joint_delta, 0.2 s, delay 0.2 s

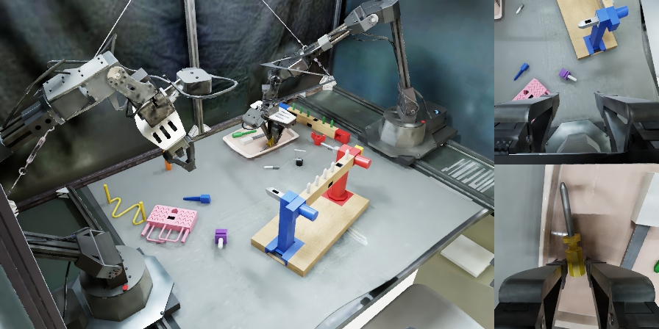R joints -41 20 17 0 52 -48, 257 -169 15, 1 -1 -100, 99 14 1, 16. L joints -7 -51 28 0 85 0, -17 296 303, -5 -46 -89, -99 13 -1, 40. Camera -573 586 755, 63 -49 -60, -62 -79 0

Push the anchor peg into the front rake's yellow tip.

R501454477511575497484 L500500500500500500501
